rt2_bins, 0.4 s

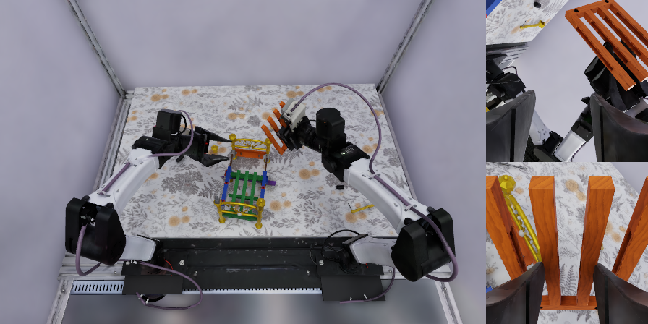R 354 -101 244, 68 66 -32, 73 -62 29, 42. L 291 79 227, 31 -78 -53, 70 -19 69, 49. Camera -180 10 949, 51 2 -86, 0 -100 -2

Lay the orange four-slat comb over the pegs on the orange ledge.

0 81 174 117 117 62 203 255 128 128 129 127 127 128 106
